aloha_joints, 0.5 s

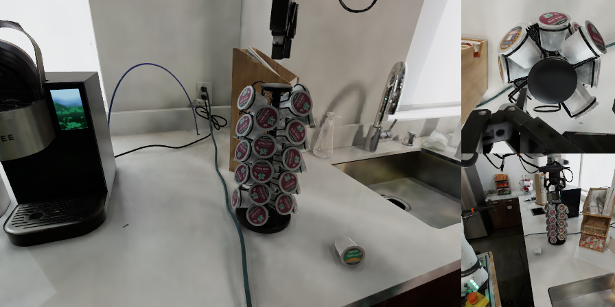R joints 5 12 6 -87 -1 100 -25, 620 106 390, -2 1 -100, -58 82 2, 87. Camera 260 482 414, 74 -53 -41, -57 -82 3
[0.081, 0.216, 0.099, -1.523, -0.015, 1.743, -0.443, 1.00]

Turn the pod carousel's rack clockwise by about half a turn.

[0.085, 0.259, 0.099, -1.460, -0.030, 1.739, -0.461, 1.00]
